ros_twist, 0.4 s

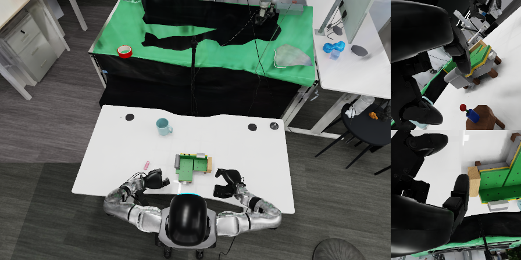R 242 -135 115, 0 49 -87, 90 38 21, 46, tips -11 55 133, -11 113 131, -48 45 63. L 254 174 76, 62 -8 -78, 10 99 -1, 67, tips 2 -48 133, 0 -126 133, -40 -46 63. Camera -133 -16 1255, 51 1 -86, 5 -100 2

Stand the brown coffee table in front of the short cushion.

right_twist: {linear: {x: 0.000, y: 0.000, z: 0.000}, angular: {x: 0.00, y: 0.00, z: 0.00}}
right_gripper: {position: 0.053}
right_thumb: {thumb_x: 0.000, thumb_y: 0.000, thumb_z: 0.000}
right_index: {index_x: 0.000, index_y: 0.000, index_z: 0.000}
right_middle: {middle_x: 0.000, middle_y: 0.000, middle_z: 0.000}
left_twist: {linear: {x: -0.017, y: 0.016, z: -0.020}, angular: {x: 0.00, y: 0.05, z: -0.03}}
left_gripper: {position: 0.064}
left_thumb: {thumb_x: 0.000, thumb_y: 0.000, thumb_z: 0.000}
left_index: {index_x: 0.000, index_y: 0.000, index_z: 0.000}
left_middle: {middle_x: 0.000, middle_y: 0.000, middle_z: 0.000}
